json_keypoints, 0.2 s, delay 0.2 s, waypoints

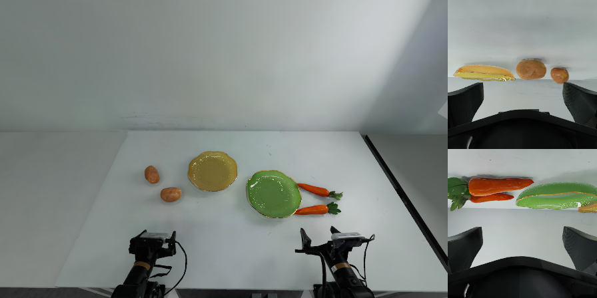R 183 -281 119, 92 6 -38, -7 100 -1, 102. L 176 283 101, 87 -7 -48, 6 100 -3, 102. Camera -89 42 851, 67 1 -74, 1 -100 -1
{"right": {"points": [71.8, -287.6, 164.7, 186.6, -341.3, 119.5, 178.6, -220.0, 118.5]}, "left": {"points": [70.6, 291.7, 158.1, 179.5, 343.9, 98.8, 171.6, 222.6, 102.2]}}

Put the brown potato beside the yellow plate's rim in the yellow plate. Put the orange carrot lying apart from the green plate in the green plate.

{"right": {"points": [102.7, -288.6, 190.6, 198.0, -344.7, 114.0, 210.1, -226.3, 138.9]}, "left": {"points": [111.3, 289.3, 184.1, 201.4, 338.2, 96.9, 216.0, 222.7, 132.0]}}
